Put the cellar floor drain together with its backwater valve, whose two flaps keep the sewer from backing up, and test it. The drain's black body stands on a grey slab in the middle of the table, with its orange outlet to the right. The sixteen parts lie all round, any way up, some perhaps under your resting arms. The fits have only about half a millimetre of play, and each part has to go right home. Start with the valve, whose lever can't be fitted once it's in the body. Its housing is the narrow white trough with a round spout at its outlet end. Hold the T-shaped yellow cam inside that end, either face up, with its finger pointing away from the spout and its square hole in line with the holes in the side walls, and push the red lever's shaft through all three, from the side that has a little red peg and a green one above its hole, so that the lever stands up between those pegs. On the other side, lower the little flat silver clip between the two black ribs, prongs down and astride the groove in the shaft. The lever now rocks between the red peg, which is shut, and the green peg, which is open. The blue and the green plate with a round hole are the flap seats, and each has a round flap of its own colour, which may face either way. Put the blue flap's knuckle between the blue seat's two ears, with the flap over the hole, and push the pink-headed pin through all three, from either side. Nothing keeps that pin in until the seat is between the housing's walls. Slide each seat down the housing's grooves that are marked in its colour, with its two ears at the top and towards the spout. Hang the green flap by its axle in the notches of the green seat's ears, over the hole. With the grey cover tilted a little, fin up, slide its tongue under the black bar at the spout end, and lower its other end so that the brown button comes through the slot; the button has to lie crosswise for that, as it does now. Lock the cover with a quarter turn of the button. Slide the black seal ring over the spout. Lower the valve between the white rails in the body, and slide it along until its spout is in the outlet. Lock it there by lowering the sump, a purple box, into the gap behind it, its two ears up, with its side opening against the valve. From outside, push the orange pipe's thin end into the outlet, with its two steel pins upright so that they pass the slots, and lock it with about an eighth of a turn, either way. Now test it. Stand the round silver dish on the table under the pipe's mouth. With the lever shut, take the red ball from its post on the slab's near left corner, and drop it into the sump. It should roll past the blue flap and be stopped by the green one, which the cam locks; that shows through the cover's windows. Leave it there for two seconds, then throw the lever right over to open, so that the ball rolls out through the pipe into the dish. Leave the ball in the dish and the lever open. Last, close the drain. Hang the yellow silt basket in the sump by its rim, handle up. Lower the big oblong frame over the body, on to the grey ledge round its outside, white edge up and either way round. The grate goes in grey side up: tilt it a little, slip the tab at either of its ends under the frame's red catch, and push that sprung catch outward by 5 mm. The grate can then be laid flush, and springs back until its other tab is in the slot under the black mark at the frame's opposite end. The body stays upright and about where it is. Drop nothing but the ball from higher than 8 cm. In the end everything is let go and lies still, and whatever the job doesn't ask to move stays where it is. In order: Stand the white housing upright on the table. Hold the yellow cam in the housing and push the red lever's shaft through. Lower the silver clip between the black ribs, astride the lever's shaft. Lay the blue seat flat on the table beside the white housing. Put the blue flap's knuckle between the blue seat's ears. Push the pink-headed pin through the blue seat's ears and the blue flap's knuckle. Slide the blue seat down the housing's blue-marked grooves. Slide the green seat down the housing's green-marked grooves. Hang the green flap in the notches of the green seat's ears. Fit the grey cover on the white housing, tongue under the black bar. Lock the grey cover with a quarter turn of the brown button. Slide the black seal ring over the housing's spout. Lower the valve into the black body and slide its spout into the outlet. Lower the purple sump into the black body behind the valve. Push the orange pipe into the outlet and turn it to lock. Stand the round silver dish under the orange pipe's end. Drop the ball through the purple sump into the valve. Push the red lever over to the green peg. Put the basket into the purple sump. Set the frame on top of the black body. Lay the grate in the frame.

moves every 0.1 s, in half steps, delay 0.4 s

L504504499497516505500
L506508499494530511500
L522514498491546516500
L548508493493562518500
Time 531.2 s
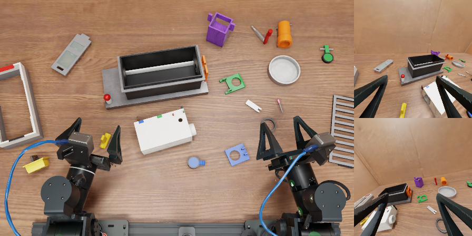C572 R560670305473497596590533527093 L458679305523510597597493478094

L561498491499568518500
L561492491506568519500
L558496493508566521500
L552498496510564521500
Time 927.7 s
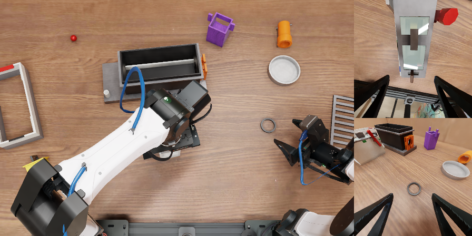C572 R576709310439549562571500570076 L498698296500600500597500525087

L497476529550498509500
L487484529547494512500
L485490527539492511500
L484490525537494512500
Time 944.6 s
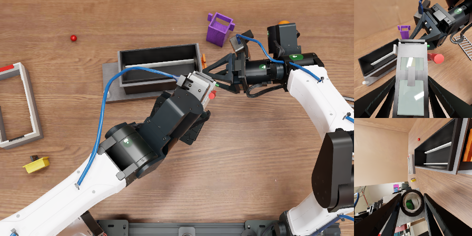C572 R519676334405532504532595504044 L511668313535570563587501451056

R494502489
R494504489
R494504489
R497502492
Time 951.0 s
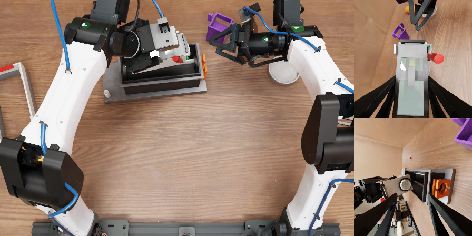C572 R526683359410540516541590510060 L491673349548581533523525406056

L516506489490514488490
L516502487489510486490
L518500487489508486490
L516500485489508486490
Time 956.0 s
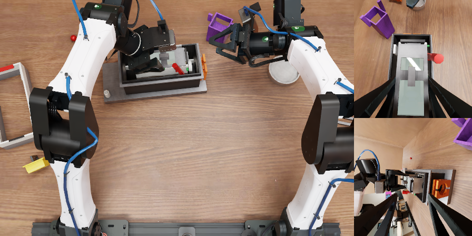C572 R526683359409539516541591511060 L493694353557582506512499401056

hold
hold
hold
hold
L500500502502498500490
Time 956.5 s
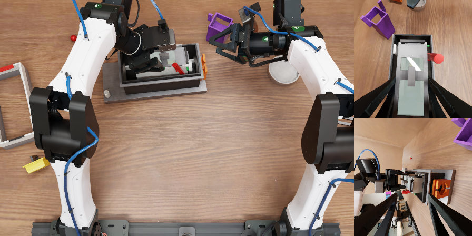C572 R526683359409539516541591511060 L493694354557582506512499401056

L499500504
hold
hold
hold
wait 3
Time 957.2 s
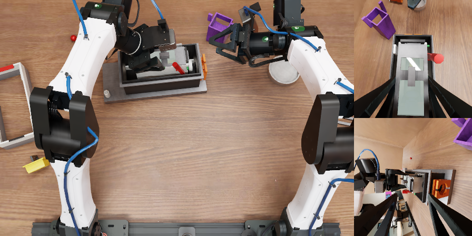C572 R526683359409539516541591511060 L493693354557582506512500401056

L499502496
L499502496
L499502496
L499502494
L499502494
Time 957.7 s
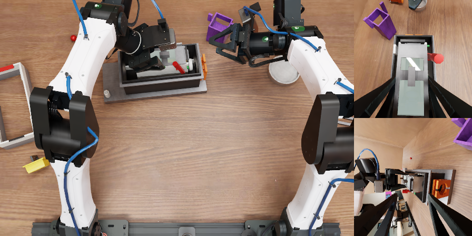C572 R526683359409539516541591511060 L493693354557582507512500401056

L499500496
L500496498
L500494500
L500494500
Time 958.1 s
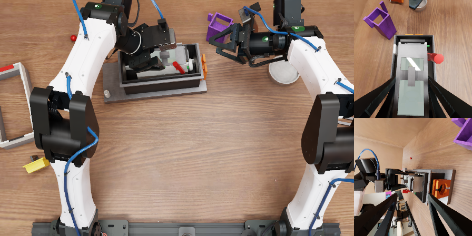C572 R526683359409539516541591511060 L493694354557582507512500401056

L498494500
L498494500
L500494500
L500494500
L500494500
L500494500
L500496500
L500496500
L500496500
L500496500
L498498498
L498502498
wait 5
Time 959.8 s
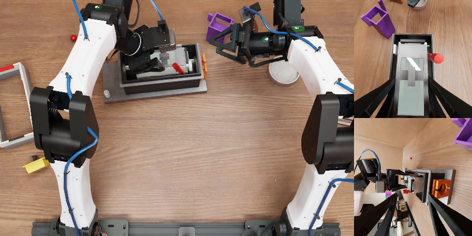C572 R526683359409539516541591511060 L493694354557582506512499401056

hold
hold
L500502500
L500508500
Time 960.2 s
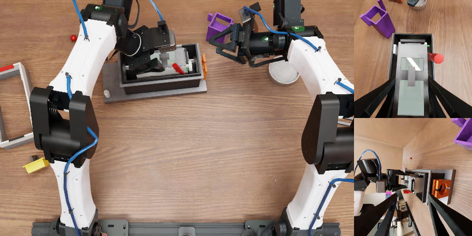C572 R526683359409539516541591511060 L493695354557582506512499401056

L500508500
L500506500
hold
hold
L500506500
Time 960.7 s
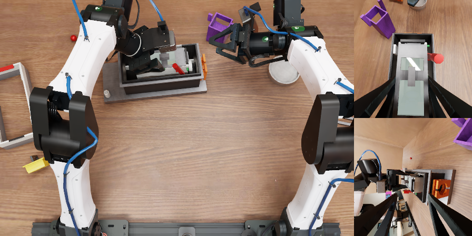C572 R526683359409539516541591511060 L493695354557582507512500401056

L500510500
L500510500
L500506500
L500504500
L500504500
L500504500
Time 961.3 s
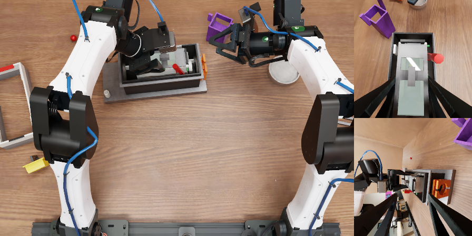C572 R526683359409539516541591511060 L493696354557582507512500401056

L500504500
L500506500
L500504500
L500504500
L500504500
L500504500
L500504500
L500504500
L498504500
L500504500
L500504500
hold
hold
L500504500
hold
L500504500
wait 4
L500510500
L500516500
L500516498
L500512498
L500508500
L500506500
L500506500
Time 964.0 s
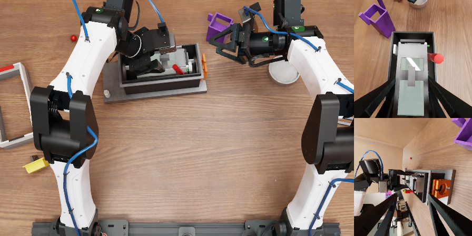C572 R526683359409539516541591511060 L493697354557582507512500401056

L500506500
L500506500
L500506500
L500506500
L500506498
L500504500
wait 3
L506498499
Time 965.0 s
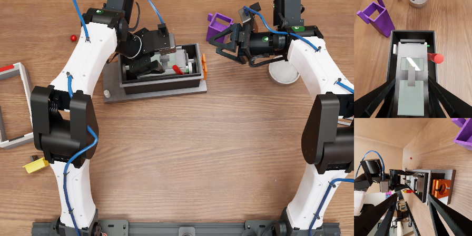C572 R526683359409539516541591511060 L493697354557582507512500401056

L512498500
L513498502
L516498501
L523496502
L525496502
L529496503
L531496502
L529496505
L531496504
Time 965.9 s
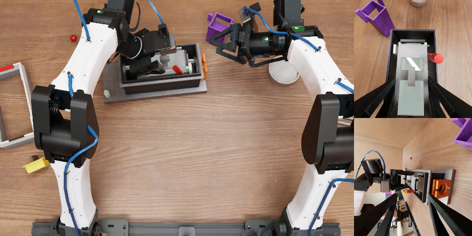C572 R526683359409539516541591511060 L493698354557582507513500401056

L533496504
L533496504
L533496504
L533496504
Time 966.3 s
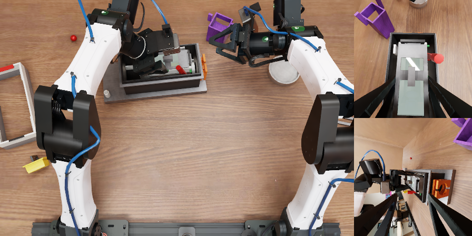C572 R526683359409539516541591511060 L495698354557582507513500401056

L533496504
L533496504
L531496504
L531496504
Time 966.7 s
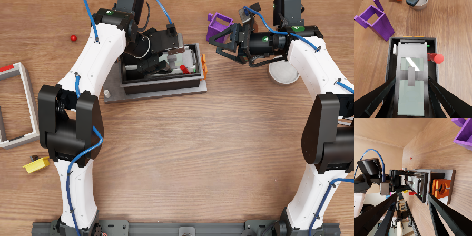C572 R526683359409539516541591511060 L498698354557582508513500401056

L531496504
L531496504
L531496504
L531496504
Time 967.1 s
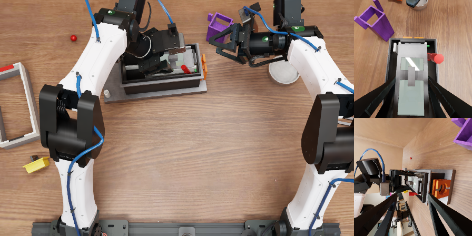C572 R526683359409539516541591511060 L498698354557582507513500401056

L531496504
L531496504
L533496504502500498520
L531496504502500498520
L531496502500500498516
L506506501
L488514502
L484514503497498505500
L486510501
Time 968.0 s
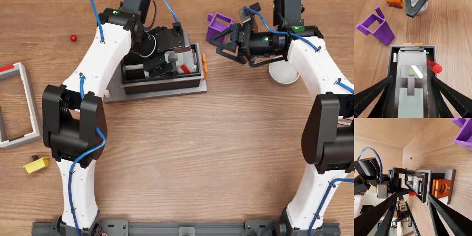C572 R526683359409539516541591511060 L503696355559581508512501401074

L490508500
L490506500
L490506502
L492504501
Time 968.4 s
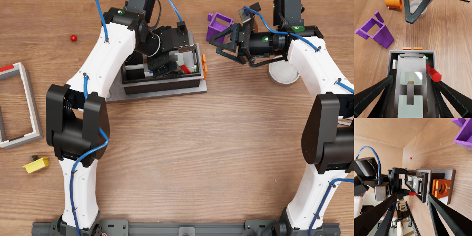C572 R526683359409539516541591511060 L505696355559580508512501401074

L494504501
hold
hold
hold
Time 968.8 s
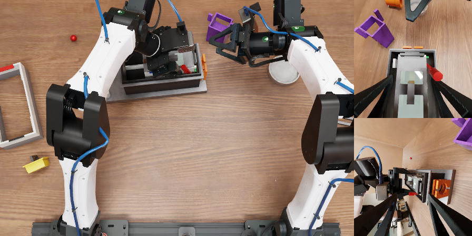C572 R526683359409539516541591511060 L504697355558581508512500401074

hold
R505500505513494492478 L497490505502500500500
R510500508525488483478 L492482510504498499500
R518498523540482476489 L488468512508498499500
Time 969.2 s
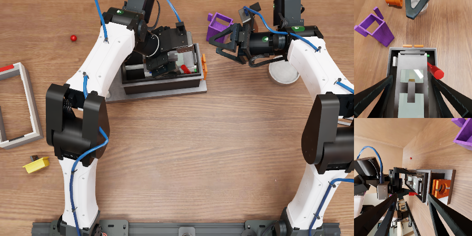C572 R526683359409539516541591511060 L504697355558581508512500401074

R527492536552480472500 L486456513508498499500
R537492546558478471500 L484436515509498496500
R544496549557476469500 L484420521513498496500
R546500553557476469500 L471424495511494494500
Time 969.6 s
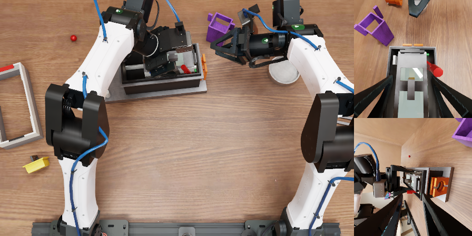C572 R526684358410542513543590511039 L503697355557582507512500401074

R549502554557476469500 L462434468507492493500
R536500540545482478500 L470446459505494493500
R540500541544480476500 L463432478519490482500
R543500545544480474500 L453428497529484472500
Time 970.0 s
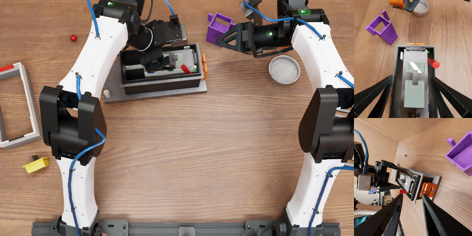C572 R531684363415551513552578535038 L499691356557582509514501401074

R546500551546478473500 L432434496529480468500
R545502545542480474500 L425438491527480469500
R540502539538482477500 L437446487523486471500
R535500534536482477500 L440456485521488472500
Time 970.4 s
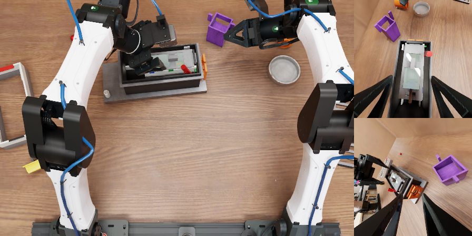C572 R537685369420558516556562555038 L492687354558580516520505402074

R532498531535484479500 L438464485521490472500
R532498531533484480500 L432466482521490472500
R527496524525488483500 L454466482518494478500
R524498522525488483500 L456470482520496478500
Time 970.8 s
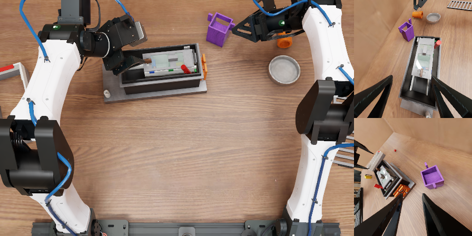C572 R543686376425563520556545570038 L477682356564568535533516407074

R524498520527488481500 L452474484524496477500
R524498522531486480500 L436482481526492477500
R522496520525490483500 L460480481519496482500
R519494517525488483500 L468486479519496480500
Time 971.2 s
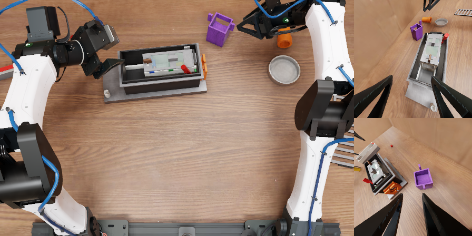C572 R546687379428566523554531578038 L465682356567559545543519412074

R517494515527488483500 L468488483523496480500
R515492516527488483500 L462498481520494476500
R513492506519490484500 L472498479512494477500
R511482502514494489500 L490506479508496478500
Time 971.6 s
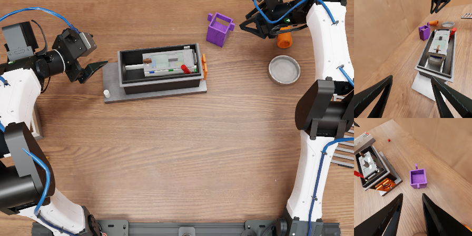C572 R548688381432569526550517585038 L452684357568548556551525418074

R508478501513496494500 L501516482504498479500
R506478499509498496500 L503522483502498479500
R506472497508500497500 L503526483498498480500
R506464501509500496500 L503526483494498481500
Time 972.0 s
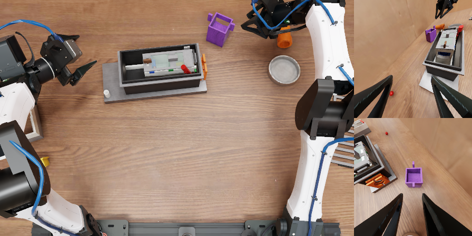C572 R550690383435570529546505589038 L444685357567535566557534425074

R504464499508500499500 L503522483495498483500
R504470499506500499500 L503518485497498484500
R502482500 L503518485499498484500
R502492502 L503518485497500484500
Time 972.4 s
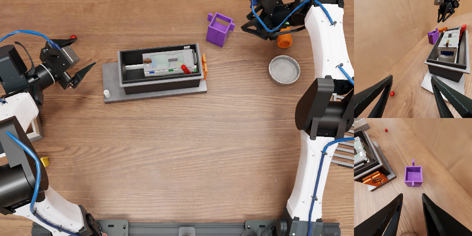C572 R550691383436571529545503589038 L443688357567527570560535428074

L505516483494500487500
R501496504 L507508484494502489500
L510502486497502492500
R500504502 L510500488497502494500
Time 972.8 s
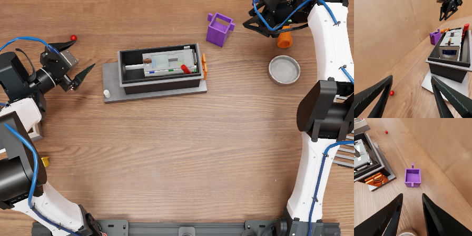C572 R550688383436571531544500590038 L442690357566522572563535431074

R500506502 L508502488497502494500
R500508500 L508502488497502494500
R500508500 L506498491
R500510500 L505496493
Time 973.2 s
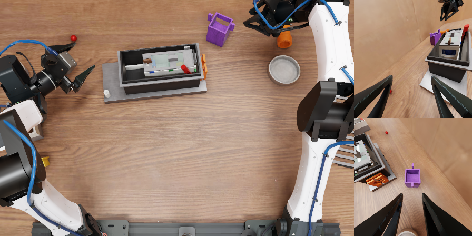C572 R550686383437570532544500590038 L442691356566521572565532431074

R500510500 L503494495
R500510500 L502494498
R500510500 L500492500
R500508500 L500492500
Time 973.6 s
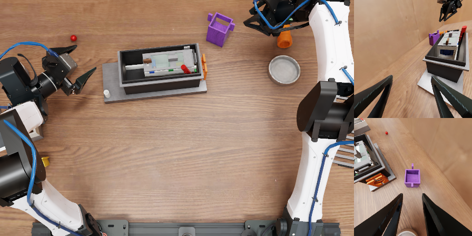C572 R551686383437570532544499590038 L442692355567521571565529430074

R500508500 L500492500
R500508500 L500494500
R500508500 L500494500
R500508500 L500494500
R500508500 L500494500
R500508500 L498496500
R500508500
R500508500
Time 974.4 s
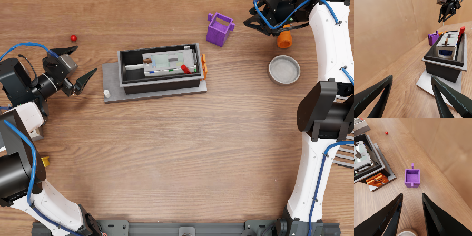C572 R551686383437570532544499590038 L443692354567521571565528430074

R500506500
R500504500
hold
hold
